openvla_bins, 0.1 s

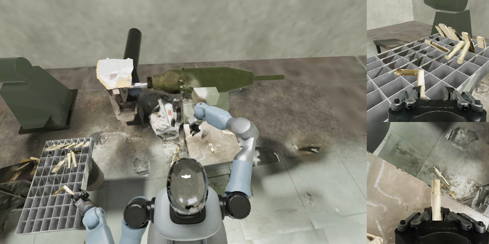R 63 99 1472, -18 58 79, -60 -70 38, 17. L -665 432 1199, -71 -20 68, 62 -63 47, 42. Camera 1352, -1 -55 -83

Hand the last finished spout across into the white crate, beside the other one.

118 131 115 138 123 142 0 145 119 129 125 130 148 103
